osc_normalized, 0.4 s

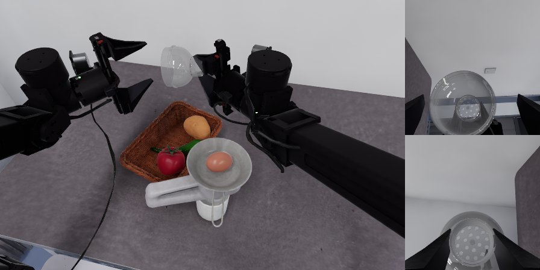R 423 25 328, 67 74 -6, 6 -13 -99, 40. L 406 137 331, 73 -68 3, -4 0 100, 87. Camera -24 -58 631, 65 11 -75, 17 -99 0

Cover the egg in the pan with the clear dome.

[-0.170, -0.089, -0.006, -0.453, -0.096, 0.100, 1.00, 0.002, -0.001, -0.004, 0.000, 0.000, 0.000, -1.00]
